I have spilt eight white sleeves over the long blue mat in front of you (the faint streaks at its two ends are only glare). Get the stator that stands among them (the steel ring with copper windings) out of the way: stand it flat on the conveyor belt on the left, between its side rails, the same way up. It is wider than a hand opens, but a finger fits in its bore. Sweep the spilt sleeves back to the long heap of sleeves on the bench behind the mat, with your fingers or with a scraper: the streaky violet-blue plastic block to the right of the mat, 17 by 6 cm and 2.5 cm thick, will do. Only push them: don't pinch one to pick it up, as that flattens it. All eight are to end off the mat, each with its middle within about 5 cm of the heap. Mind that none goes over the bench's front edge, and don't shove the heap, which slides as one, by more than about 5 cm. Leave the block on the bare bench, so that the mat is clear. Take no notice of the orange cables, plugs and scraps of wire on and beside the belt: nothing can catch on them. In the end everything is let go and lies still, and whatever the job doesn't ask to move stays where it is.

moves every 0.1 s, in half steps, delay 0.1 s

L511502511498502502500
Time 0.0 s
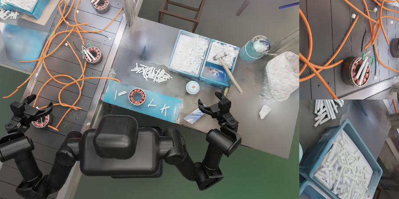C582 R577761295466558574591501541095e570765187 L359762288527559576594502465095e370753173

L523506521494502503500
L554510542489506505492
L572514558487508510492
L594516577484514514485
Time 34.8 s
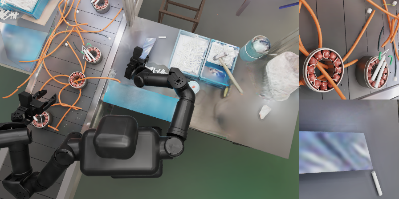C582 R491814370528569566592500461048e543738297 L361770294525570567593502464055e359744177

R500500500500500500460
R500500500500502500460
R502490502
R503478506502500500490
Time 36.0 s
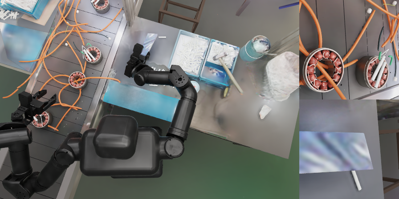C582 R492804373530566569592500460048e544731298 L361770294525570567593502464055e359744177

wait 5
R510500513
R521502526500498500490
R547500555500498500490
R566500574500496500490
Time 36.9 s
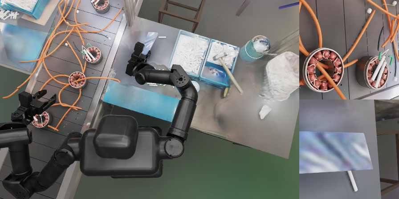C582 R496805378528566569593500462048e545730298 L361770294525570567593502464055e359744177

R584496592
R587496600502498500490
R589496604
R593498601502498500490
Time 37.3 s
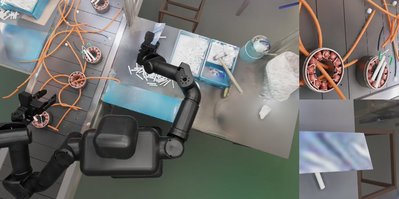C582 R511805397526566570594500465048e548728298 L361770294525570567593502464055e359744177

R586498594
R581498587502498498490
R558506565
R548518544
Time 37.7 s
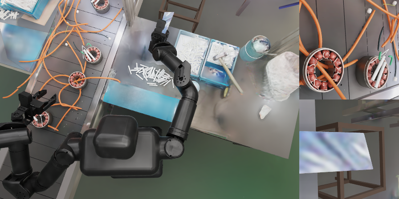C582 R526805414524565572595500468048e543730299 L361770294525570567593502464055e359744177

R525536521
R515544506
R506542497
R502530498
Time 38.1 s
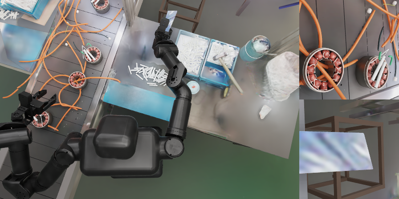C582 R528812416525565572595500467048e536734299 L361770294525570567593502464055e359744177

R502514500
R504506500
R502504500
hold
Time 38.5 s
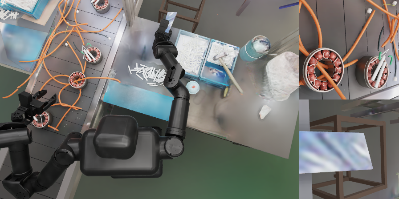C582 R529813417525565572594500467048e534736298 L361770294525570567593502464055e359744177

hold
hold
hold
hold
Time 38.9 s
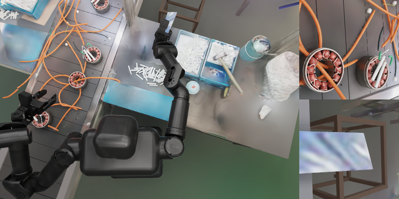C582 R529814417525565572594500467048e534737298 L361770294525570567593502464055e359744177

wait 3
R500502498
R500504498
R500504500
R500504500
R500500500
hold
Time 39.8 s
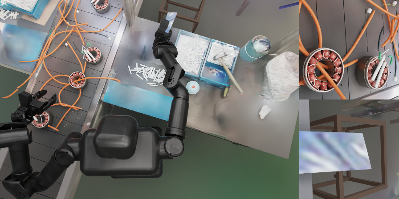C582 R529814417525565572594500467048e534737298 L361770294525570567593502464055e359744177

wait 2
R497500490
R492500481
R487500475
R482500472
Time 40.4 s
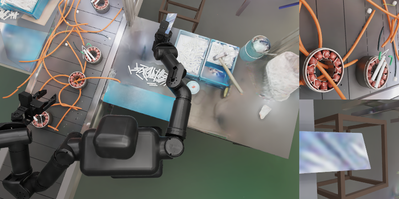C582 R528814414526565571594499467048e539735298 L361770294525570567593502464055e359744177

R482500470
R482500470
R480500468
R480500468
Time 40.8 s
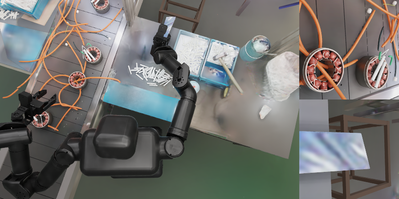C582 R526814408526565571594499467048e545733297 L361770294525570567593502464055e359744177

R477500461
R476500455
R474500449
R473500447
